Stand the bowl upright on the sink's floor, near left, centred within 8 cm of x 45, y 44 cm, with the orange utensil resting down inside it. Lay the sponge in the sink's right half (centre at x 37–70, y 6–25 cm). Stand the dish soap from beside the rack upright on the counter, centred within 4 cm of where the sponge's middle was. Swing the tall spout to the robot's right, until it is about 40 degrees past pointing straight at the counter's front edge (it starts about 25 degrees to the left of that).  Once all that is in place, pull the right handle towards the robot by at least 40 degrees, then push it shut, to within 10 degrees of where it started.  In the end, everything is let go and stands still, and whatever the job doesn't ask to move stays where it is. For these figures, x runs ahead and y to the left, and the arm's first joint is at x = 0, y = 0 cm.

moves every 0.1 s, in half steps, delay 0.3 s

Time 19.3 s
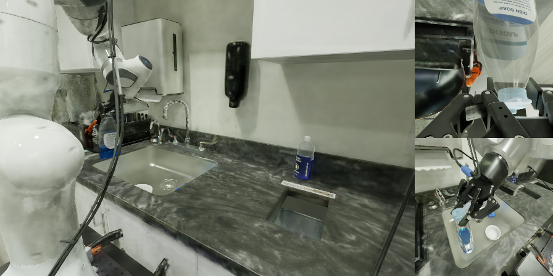C516 R382543491435567536451498413043e424452360

R689484500500584496490
R687484499500586496490
R685484494501586498490
R683484492501586498490
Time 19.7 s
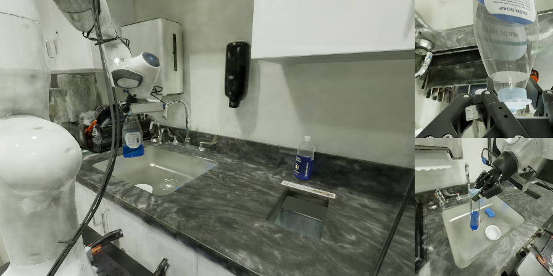C516 R410543494456568559419499441043e421450353

R683484487503574499490
R683486487503560499490
R686490486501546498490
R690494486501536498490
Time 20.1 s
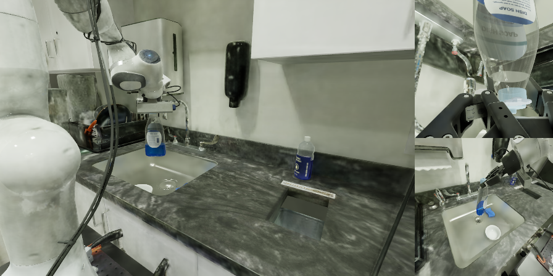C516 R438542495486569571402500481043e421450352

R693494484501532498490
R691492484501530498490
R688490480501530496490
R685490477501530496490
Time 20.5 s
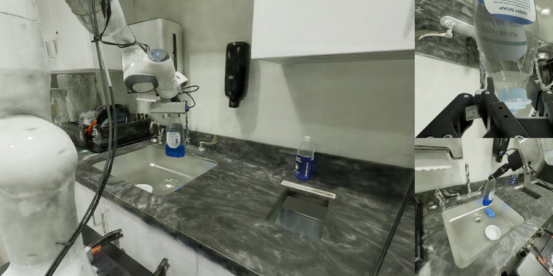C516 R464542491504569572400499507043e425450353

R684490474501530496490
R684492473501530496490
R682492474501530496490
R679494475501530496490
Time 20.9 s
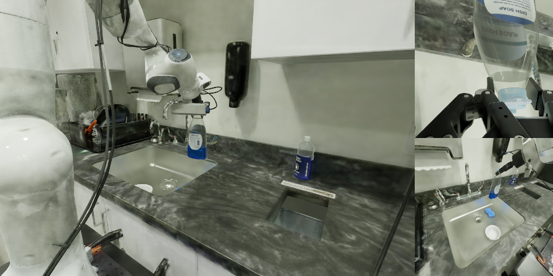C516 R495543486517569570403499525043e432452356

R647502492501522496490
R619512509501516496490
R578522526501508496490
R551530535
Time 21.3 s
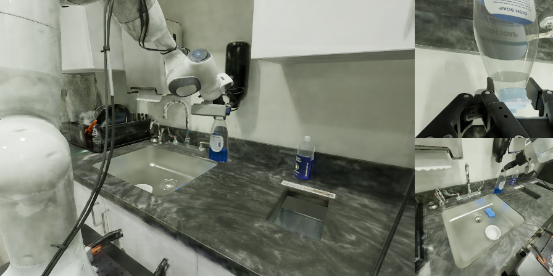C516 R517544480527569567408499538043e439454358

R533530532
R523526524
R518512515502498494490
R512508507
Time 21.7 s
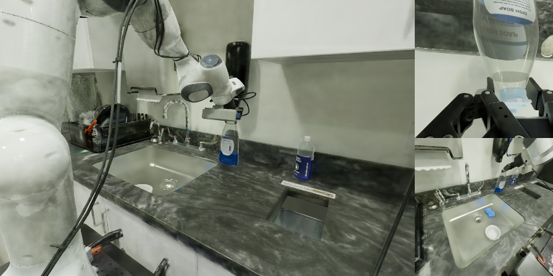C516 R528549482530570565410498544043e445458363

R512508502
R511508500
R511508500
R511508500
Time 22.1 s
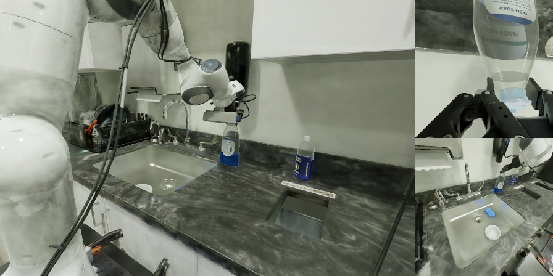C516 R529550484531569566410499544043e448459365

R511508500
R511508500
R511508500
R509508499
R507508498
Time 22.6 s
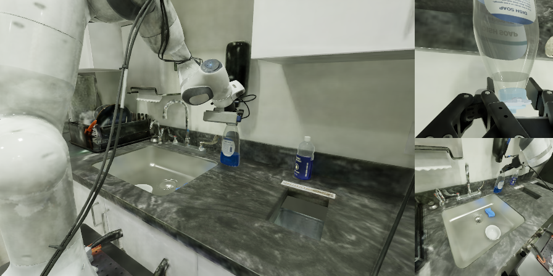C516 R529550484531569566410499544043e448460365

R503506499
R499506497
R499506497
R497506497
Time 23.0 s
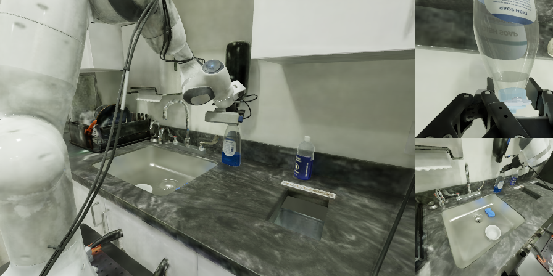C516 R531550485531568566410500543043e449460365

R497506497
R497506497
R497506497
R497506497
R497506497
R497506497498500499534
R497506497498500499534
R497506497498500499534
R499502497498500499526
R498490499500500500517
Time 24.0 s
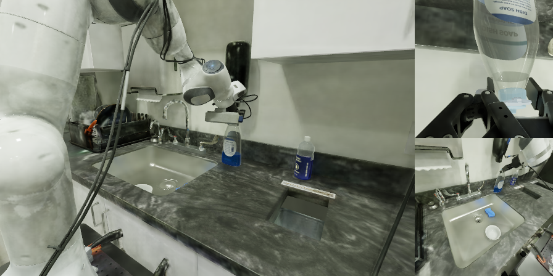C516 R531551485531568566410500543050e450460365

R497482501501500498508
R497480501
R497480501
R496480500
